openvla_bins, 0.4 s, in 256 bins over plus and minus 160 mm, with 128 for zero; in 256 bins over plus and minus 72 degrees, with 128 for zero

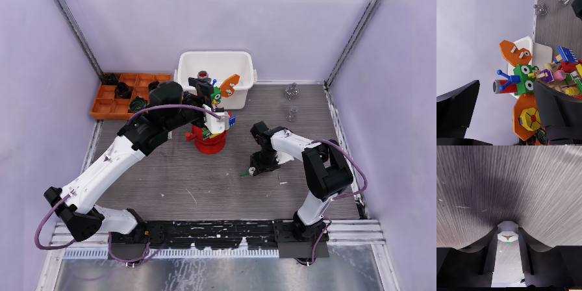R 155 103 1035, 2 49 87, 27 84 -48, 31. L -26 -150 734, 73 -42 54, 6 82 56, 85. Camera 968, 0 -49 -87

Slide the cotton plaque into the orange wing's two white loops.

128 115 104 128 128 128 48 128 128 128 128 128 128 254
